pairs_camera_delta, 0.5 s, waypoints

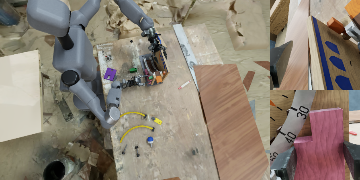R 128 -101 1062, 97 -23 7, 24 93 -26, 56. L 209 -226 920, 41 91 7, -63 23 74, 79. Camera 1088, 1 -26 -96

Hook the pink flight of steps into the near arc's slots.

R: position x=-1 y=+4 z=+10 rotation rx=-0.1 ry=-0.2 rz=+0.2 grip=-41 | L: position x=+0 y=+0 z=+0 grip=+1
